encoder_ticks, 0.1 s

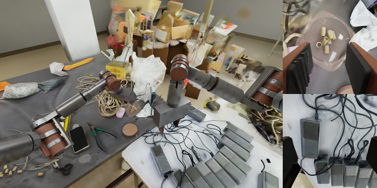R joints -19 77 32 -85 67 113 48, 520 -125 178, 0 0 -100, 44 -90 0, 72. L joints -139 -95 132 -65 -24 79 -30, 765 73 107, 32 -30 -90, -42 -90 14, 33. Torso joints 503. Base. Camera 152 0 691, 76 -1 -65, -2 -100 -1
1829,2929,2415,1085,2815,3330,2597,72,467,967,3546,1309,1771,2943,1704,33,503,0,0,2048

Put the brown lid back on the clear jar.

1829,2929,2415,1085,2815,3330,2597,72,467,969,3547,1303,1770,2945,1702,33,503,0,0,2048
